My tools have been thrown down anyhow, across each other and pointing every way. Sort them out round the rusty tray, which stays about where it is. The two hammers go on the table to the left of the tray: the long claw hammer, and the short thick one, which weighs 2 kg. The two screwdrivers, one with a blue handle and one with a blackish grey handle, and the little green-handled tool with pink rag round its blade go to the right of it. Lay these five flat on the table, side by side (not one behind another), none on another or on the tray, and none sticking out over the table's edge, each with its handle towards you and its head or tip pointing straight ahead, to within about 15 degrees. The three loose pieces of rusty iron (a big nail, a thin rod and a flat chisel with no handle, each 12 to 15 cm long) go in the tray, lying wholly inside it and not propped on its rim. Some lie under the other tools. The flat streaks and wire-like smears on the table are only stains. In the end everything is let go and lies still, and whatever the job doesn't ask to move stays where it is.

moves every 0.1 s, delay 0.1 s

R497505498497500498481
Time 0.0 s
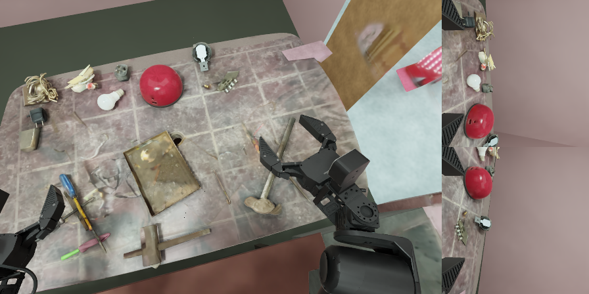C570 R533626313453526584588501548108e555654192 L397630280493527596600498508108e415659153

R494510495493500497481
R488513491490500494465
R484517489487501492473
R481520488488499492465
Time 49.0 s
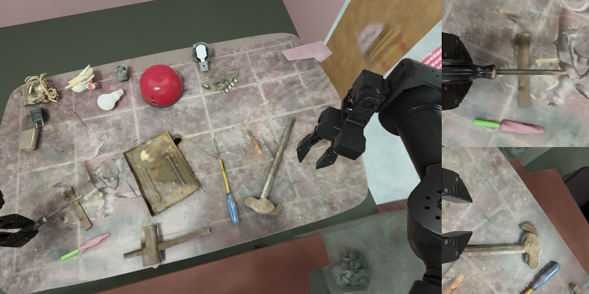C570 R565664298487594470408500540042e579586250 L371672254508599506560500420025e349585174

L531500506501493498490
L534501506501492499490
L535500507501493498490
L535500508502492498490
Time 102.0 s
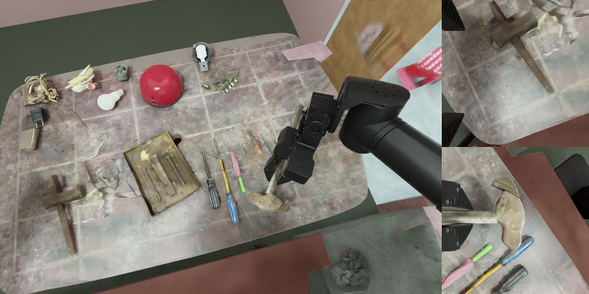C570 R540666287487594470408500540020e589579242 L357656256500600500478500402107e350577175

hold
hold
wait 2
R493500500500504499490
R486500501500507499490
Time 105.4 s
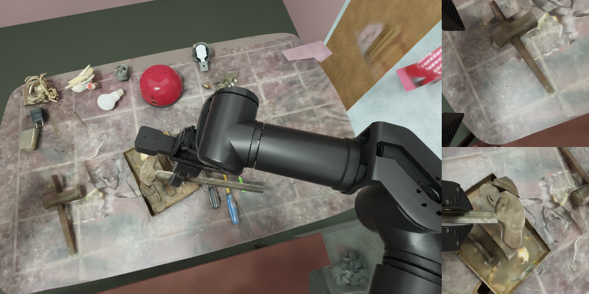C570 R468666289461592494517513598020e561582259 L357656256500600500478500402107e350577175

R476500498498509501490
R475500498498509501490
R471501504498517500490
R477500500498510501490
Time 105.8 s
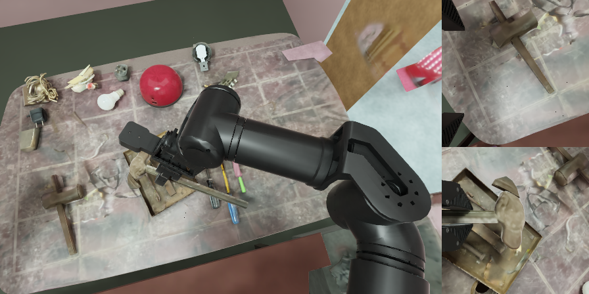C570 R458666290460592501537515592020e553587261 L357656256500600500478500402107e350577175

R477500499498510501490
R471501503498516499490
R476501499498509501490
R477501499499510501490e483512500
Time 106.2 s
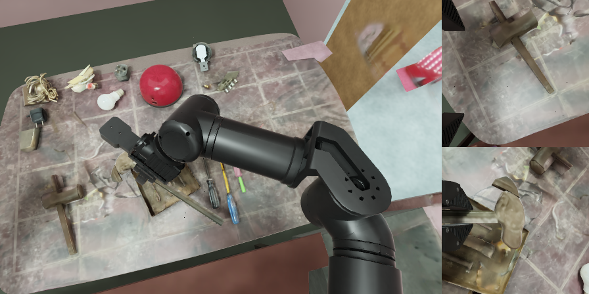C570 R447665290460592505552518583020e544590262 L357656256500600500478500402107e350577175

R472502503499517499490
R475500497498510501490
R476501496498509501490
R472502504498516501490
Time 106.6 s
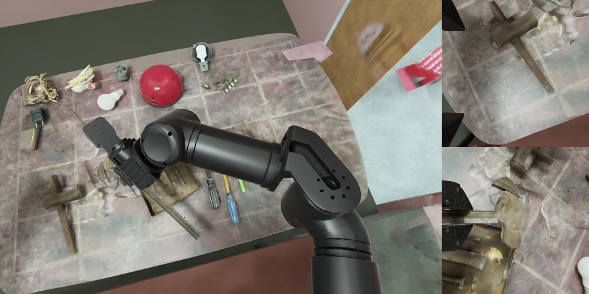C570 R438665291462592511566519573020e537594262 L357656256500600500478500402107e350577175

R476501498498510501490
R477501497498510501490
R471501503499516501490
R477501497499509501490
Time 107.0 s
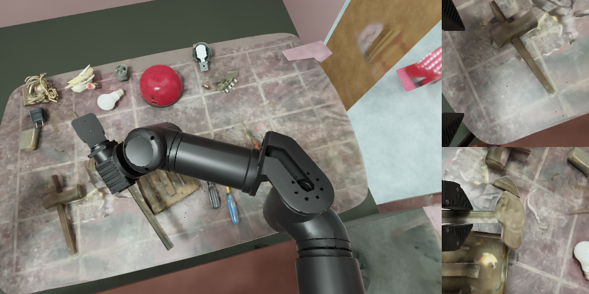C570 R428666293464592517579521557020e529597261 L357656256500600500478500402107e350577175

R476501495498509501490
R471501503498516501490
R465509498498516502490
R468518496498514501490
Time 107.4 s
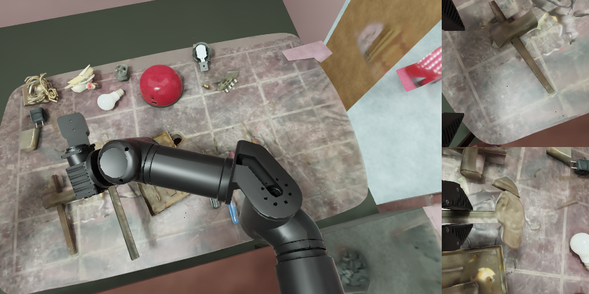C570 R417666293466592521589524540020e519600259 L357656256500600500478500402107e350577175

R484527498499508500490
R495528498
R501525500
R500519500
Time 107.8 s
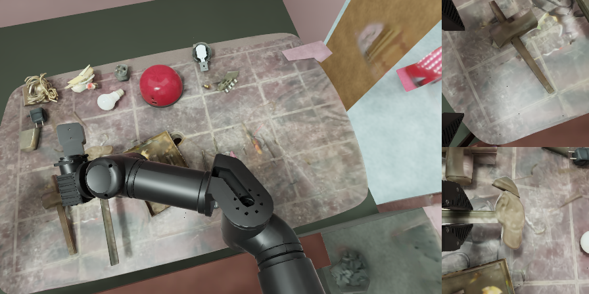C570 R411675292468592523592525530020e511604255 L357656256500600500478500402107e350577175

R499515499
R500513499
R500511499
R500509499
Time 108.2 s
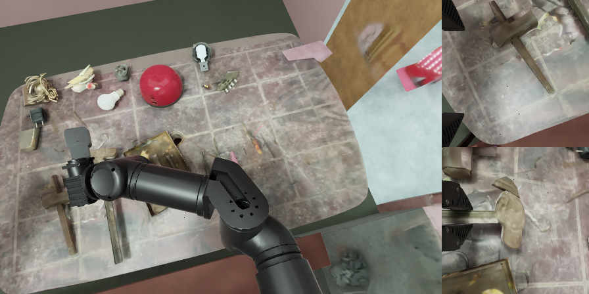C570 R411681292468592523592525530020e510606254 L357656256500600500478500402107e350577175

R499506499
R499506499
R499507499
R500509499
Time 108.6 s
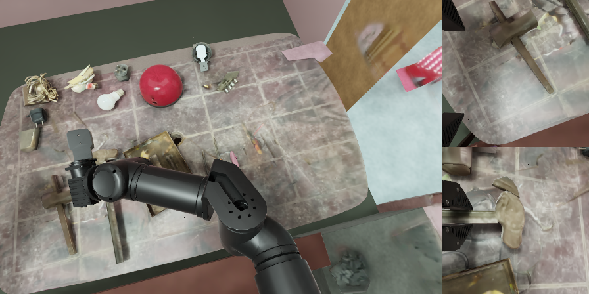C570 R411683292468592523592525530020e510607253 L357656256500600500478500402107e350577175

R500506499
R499503499501499500514
R499501500501499500513
R499501499500500500511
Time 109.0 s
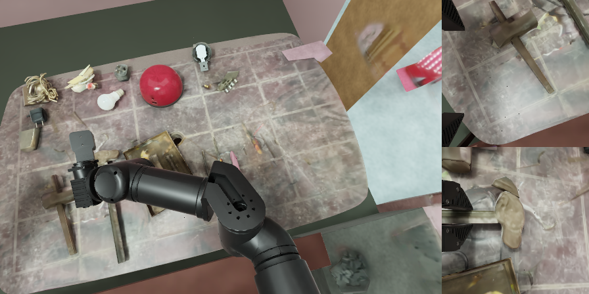C570 R411685292467592523592525530024e510608253 L357656256500600500478500402107e350577175

R500502498500500499505
R501503499
R502503499
R502502500
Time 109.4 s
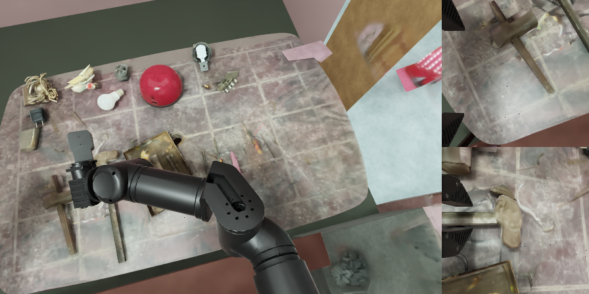C570 R410685292467592523592525530032e510608253 L357656256500600500478500402107e350577175

hold
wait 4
R503491497500500500519
R507481494500500500519
R515469493500500501533
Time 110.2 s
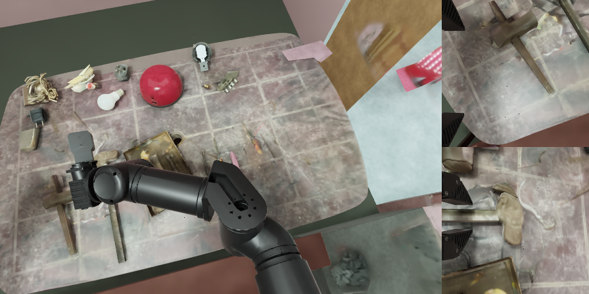C570 R412683291469592523592524530041e512608254 L357656256500600500478500402107e350577175

R523463494500500501525
R529472498500500500535
R532484501501500499525
R534490502501501499516
